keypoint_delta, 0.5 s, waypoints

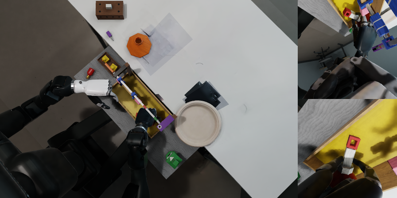R -16 1106 23, 13 99 -5, -5 5 100, 17, tips -10 88 177, -15 128 188, -23 87 125, -40 84 125, -57 84 116. L -149 948 67, 53 44 -72, 83 -42 36, 39, tips 21 92 170, 22 154 175, 26 104 118, 46 107 114, 62 108 107. Camera 1102, 0 100 10, 100 0 0

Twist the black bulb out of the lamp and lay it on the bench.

R500493502503500521505498486 L500500500504498502496502498t500500500i500499500
